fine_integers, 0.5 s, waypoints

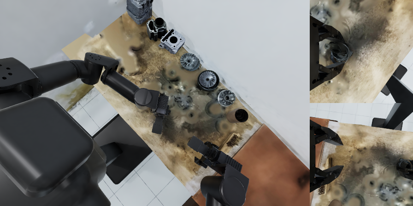R 348 -371 138, -1 0 -100, 98 21 0, 70. L 342 -71 19, 0 -1 -100, -59 81 0, 69. Camera 242 -123 912, 13 13 -98, 74 -67 1
34788,-37089,13819,-19721,-24367,2,6972,34194,-7069,1850,9659,-29867,69,6874

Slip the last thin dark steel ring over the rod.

34783,-37086,13816,-19723,-24367,14,7012,34413,-6869,1865,9682,-29899,45,5078
